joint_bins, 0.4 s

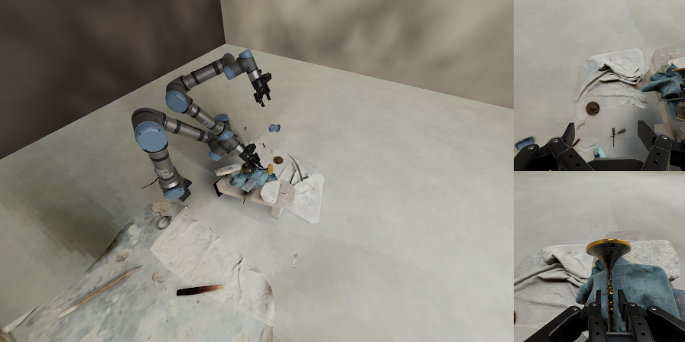R joints -29 -98 -127 -10 53 41, 522 28 334, 75 10 -66, 13 -99 0, 27. L joints -43 -53 -109 -86 70 42, 373 368 575, 49 2 -87, 2 -100 -1, 88. Camera 865 -590 1245, -31 52 -80, 86 51 0

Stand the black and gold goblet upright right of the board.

128 128 128 128 128 128 77 128 128 128 128 128 128 255
